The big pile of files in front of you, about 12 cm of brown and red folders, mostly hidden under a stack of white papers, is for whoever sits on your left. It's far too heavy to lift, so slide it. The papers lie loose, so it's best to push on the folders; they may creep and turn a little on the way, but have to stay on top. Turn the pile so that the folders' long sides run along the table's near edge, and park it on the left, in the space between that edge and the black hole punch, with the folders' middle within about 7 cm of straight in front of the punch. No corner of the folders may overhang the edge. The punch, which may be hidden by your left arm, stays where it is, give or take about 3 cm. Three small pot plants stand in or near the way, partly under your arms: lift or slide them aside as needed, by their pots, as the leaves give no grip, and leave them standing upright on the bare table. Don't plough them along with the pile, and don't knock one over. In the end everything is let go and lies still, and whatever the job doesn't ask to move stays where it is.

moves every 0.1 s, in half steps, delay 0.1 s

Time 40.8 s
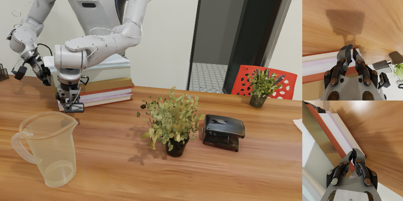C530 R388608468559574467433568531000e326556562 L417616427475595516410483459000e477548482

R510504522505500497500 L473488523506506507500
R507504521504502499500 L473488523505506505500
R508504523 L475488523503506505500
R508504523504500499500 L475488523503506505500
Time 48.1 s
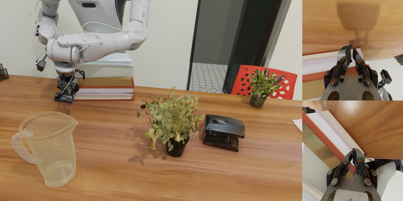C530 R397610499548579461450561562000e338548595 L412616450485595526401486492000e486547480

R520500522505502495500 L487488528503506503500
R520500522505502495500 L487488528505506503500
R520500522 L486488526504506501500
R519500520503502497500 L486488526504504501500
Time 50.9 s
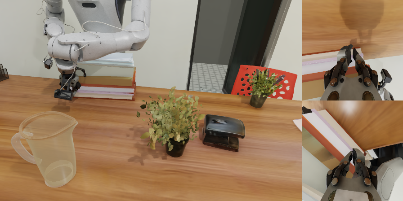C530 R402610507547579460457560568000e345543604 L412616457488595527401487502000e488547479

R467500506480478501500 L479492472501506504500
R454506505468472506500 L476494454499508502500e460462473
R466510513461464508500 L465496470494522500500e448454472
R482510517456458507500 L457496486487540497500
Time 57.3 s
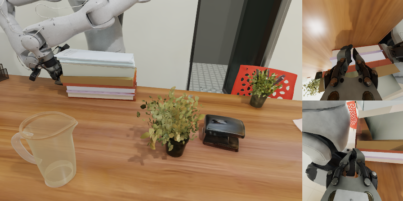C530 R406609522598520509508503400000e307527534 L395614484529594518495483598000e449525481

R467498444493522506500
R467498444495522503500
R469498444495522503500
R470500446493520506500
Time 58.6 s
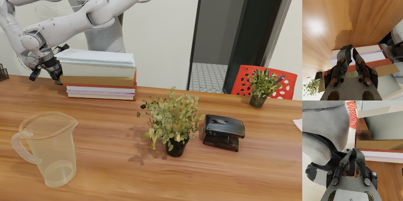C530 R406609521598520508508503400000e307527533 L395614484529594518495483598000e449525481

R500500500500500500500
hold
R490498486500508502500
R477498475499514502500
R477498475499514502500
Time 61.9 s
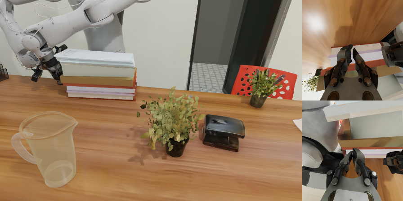C530 R404608511598522497497499400000e306524533 L398614484534593516494485599000e447523481

R513504511 L510498498499500494500
R515502511 L510496498
R518500512 L509496496
R518498512 L509498496499500496500
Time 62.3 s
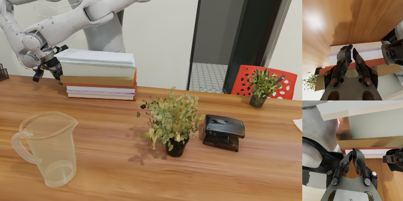C530 R405608511597523496496499400000e307525533 L400613484536592516493486599000e447522480

R521498511 L512498497
R523496511 L513498495497500495500
R523498509 L513500495
R500500500500500500500 L500500500500500500500
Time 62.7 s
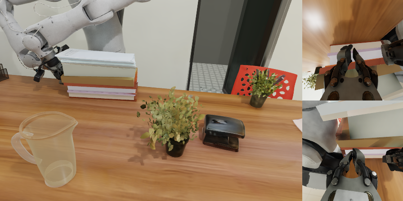C530 R406608511597523496496500400000e307525532 L401613484538591516493486599000e447520480

R500500500
R496504507
R496504509
R496506509
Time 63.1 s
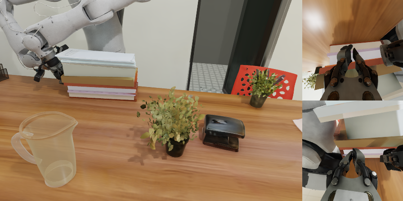C530 R406607509597522495495499400000e307525532 L401613484538591516493486599000e447520480

R498506509
R498506509
R499508511
R499508511
R497512511 L502500500
R493516514 L504500499
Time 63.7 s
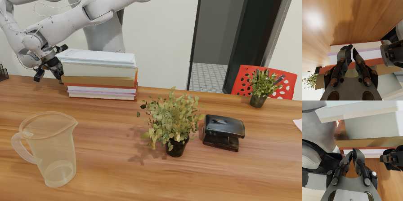C530 R405607510597522495495499400000e307525532 L401613484538591516493486599000e447520480

R497520513 L504500499
R500526515 L506500499
R506522515503500503500 L506502499
R510516514 L508502498e495482497
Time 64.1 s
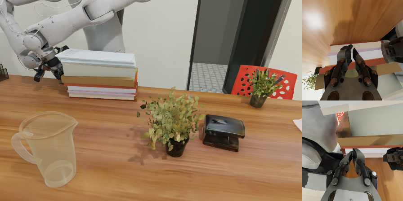C530 R406609511597522495495499400000e307526532 L401613484537592516493486599000e448520479

R508508508 L510500498500502498500e495480497
R505504505 L511498493497504497500
R505502505 L513498493
R507498504 L514498490
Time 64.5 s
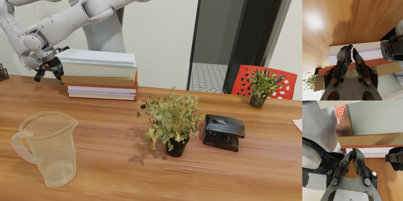C530 R407611512597523495495500400000e308527532 L401613485537592516494485599000e447518479

R510498506 L516498490
R510496506 L516498490499500494500
R509496504 L515498488497500495500
R509494504 L515498488497500495500
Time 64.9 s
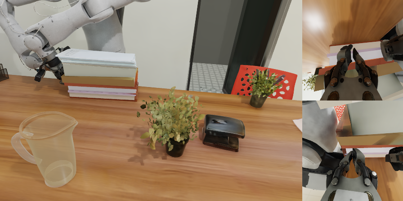C530 R407611512597524495495500400000e308526532 L402613484537592516494485599000e447518479

R509494504 L517498487499500494500
R511492503 L517498487499500494500e496488499
R513492503 L519498485497500495500e496486499
R513492503 L521498484496502493500
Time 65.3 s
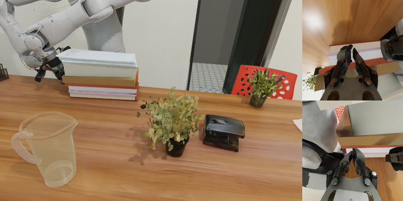C530 R408610512597525495495500400000e308526531 L403613484537591517494485599000e447517479

R515492502 L521498484496502493500
R515492502 L521498486496500493500
R517494502 L523498486496500493500
R519494501 L525498485498500492500
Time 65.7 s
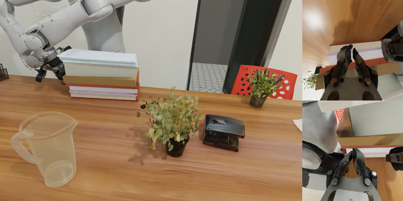C530 R409610512597525495495500400000e308527531 L404613484538591516494486599000e447516478

R521494501 L527500485498500492500
R521496501 L528500487498500492500
R519496501 L526500487496502493500e499488496
R519496501 L526498487496502493500e497486497
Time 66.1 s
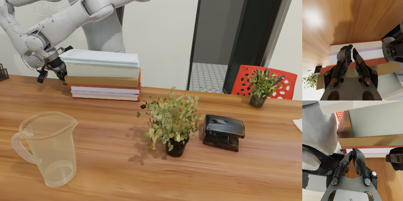C530 R411610511597524495495500400000e308527530 L406613483540590516494486599000e448516478

R519498501 L526498487496502493500
R519498501 L524498490498500492500
R519498501 L524498490498500492500
R519498501 L524498490498500492500
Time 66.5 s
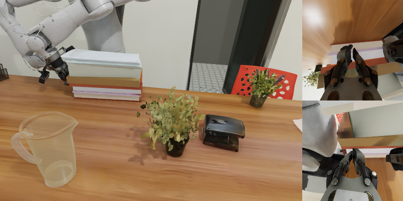C530 R414609511597524495495500400000e309528529 L408613482542590515494487599000e448514477

R518498499 L524500490499500494500
R518498499 L526500489499500494500
R518498499 L526498489499500494500
R518498499 L524498490498500492500
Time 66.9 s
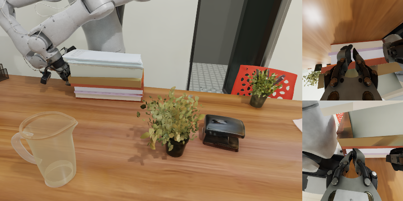C530 R415610511597524495495500400000e310529528 L410613482543589515494487599000e449514476

R518498499 L524498490498500492500e500488498
R518498499 L524500490498500492500e500488498
R516498500 L524498490496502493500
R517498502 L524498490497502495500
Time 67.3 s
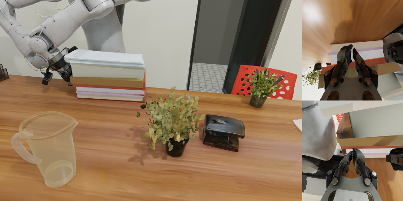C530 R418609510597524495495500400000e310530527 L413613481545588515493487599000e449513476

R519498501 L524498490499502494500
R518498499 L524498490499500494500
R518498499 L524498490498500492500
R518498499 L526498489498500492500
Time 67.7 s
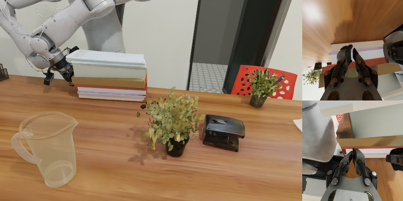C530 R420609510597524495495500400000e311531526 L415613481546588514494488599000e450512475

R518500499 L524498490499500494500
R518498499 L525498492499500494500
R518498499 L524498490499502494500
R516500500 L524498490499502494500
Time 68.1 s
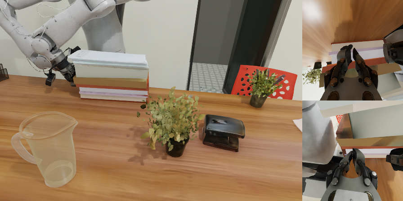C530 R422609509597524495495500400000e312532525 L417613480547587514493488599000e450511474

R518498499 L524498490499500494500
R518498499 L526498489499500494500
R518498499 L526498489499500494500e500486498
R518498499 L526498489496500493500e498486499
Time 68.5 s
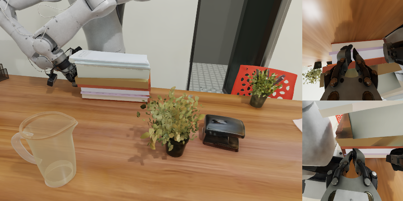C530 R424609509597524495495500400000e313533524 L420613480548587514494487599000e451511473

R516498500 L526498489496502493500
R516500500 L525498492499502494500
R518500499 L525498492499502494500
R518500499 L524498490499500494500
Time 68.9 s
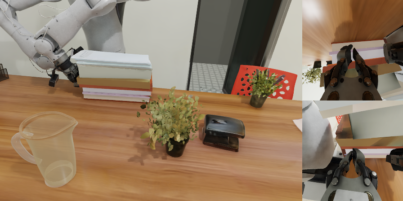C530 R427609508597524495495500400000e314533523 L422613479549586513494488599000e452509473

R516500500 L524498490499500494500
R516500500 L524498490499500494500
R516500500 L524498490499500494500
R518498499 L524498490499500494500
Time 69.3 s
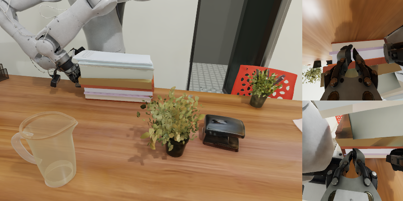C530 R429609508597524495495500400000e315534522 L424613479550585513494488599000e453509472

R518498499 L526498489497500495500
R518498499 L526498489496502493500
R518498499 L524498490498502492500
R518498499 L525498492499500494500
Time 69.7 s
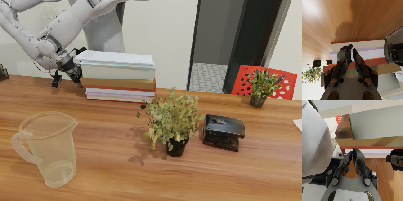C530 R431609508597524495495500400000e316535521 L426613478551585513494489599000e453508472

R518500499 L525498492
R518500498 L525498492499500494500e500488498
R516500498 L524498490499502494500e498488500
R516500498 L524498490499502494500
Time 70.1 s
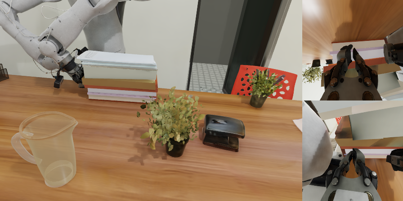C530 R433609507597524495495500400000e317536520 L428613478552585513493489599000e454507471

R516500498 L525498492499500494500
R518498498 L527498491499500494500
R518498498 L526498489499500494500
R518498498 L526498489498500492500
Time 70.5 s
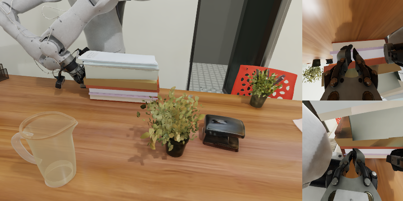C530 R435609507597524495495500400000e318537519 L430613478553584513494489599000e454506471

R518500498 L527498491498502492500
R518500498 L527498491499502494500
R514500499 L521498493
R508500500 L516498492
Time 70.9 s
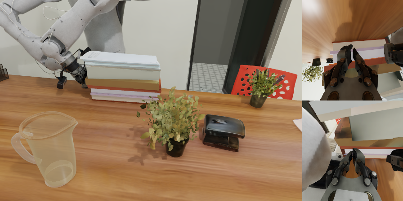C530 R437609506597524495495500400000e320538518 L433613477554583512494489599000e455506470

R506500500 L513498493
R506500500 L513498493
R506500500 L515498492
R506500500 L513498493
R506500500 L513498493
R506498500 L513498493
R506498500 L513498493
R506500500 L513498493
R506500500 L513498493
R506498500 L513498493
R506498500 L513498493
R508500500 L515498494
R508500500 L517498494
R512498499 L519498493
R515500500 L521498493
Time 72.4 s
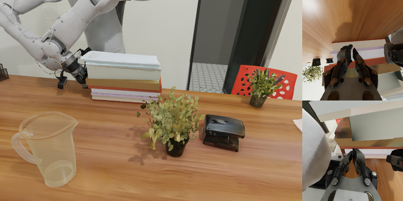C530 R438609506597524495495500400000e320538518 L433613477554583512495489599000e456506470

R516500500 L523498494
R519498501 L525498494
R519498501 L525498494
R521498501 L525498494
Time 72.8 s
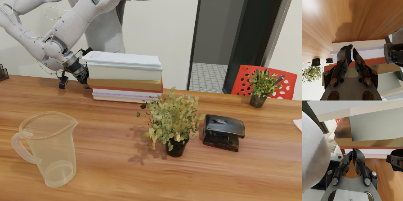C530 R440609506597524495495500400000e321539517 L435613477554583512495489599000e457505469

R521498501 L527498493
R521498501 L527498493
R521500501 L525498494
R519500501 L525498494
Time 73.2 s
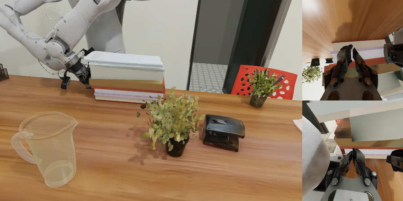C530 R443609506597524495495500400000e322540516 L437613477554583512495489599000e458504468

R519500501 L525498494
R519500501 L525498494
R521498501 L526498496
R521498501 L526498496e501486498
